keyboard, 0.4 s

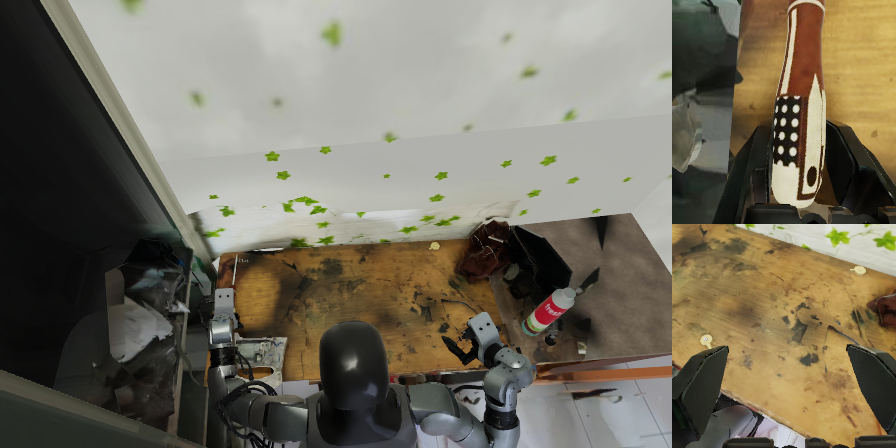R 286 959 337, -42 58 70, 87 3 50, 82. L -321 1120 435, -14 85 51, 99 10 10, 30. Camera 1145, -1 83 56, 100 1 0

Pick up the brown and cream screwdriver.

L> d31 r1 w3 e2 x30
